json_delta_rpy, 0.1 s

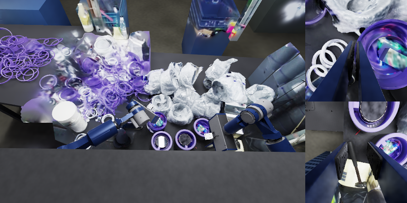R 320 -301 155, -1 9 -100, 100 4 0, 31. L 505 -11 81, 33 -25 -91, -60 -80 0, 3. Base. Head 0 60. Camera 119 -3 876, 51 -2 -86, 1 -100 3

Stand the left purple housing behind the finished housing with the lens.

{"right": {"grip": 0.36}, "left": {"position": {"x": 0.1, "y": 0.3, "z": -1.8}, "grip": 0.00}}
